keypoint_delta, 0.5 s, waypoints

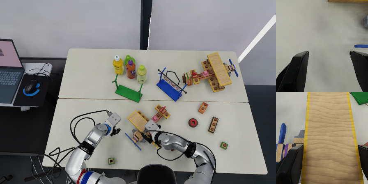R 29 947 254, -54 64 55, 71 -1 71, 63. L -132 957 270, 35 86 38, 72 1 -69, 49. Camera 1048, -1 90 44, 100 2 0

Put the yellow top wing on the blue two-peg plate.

R495504508513503512493503490 L500500500503500497496500503
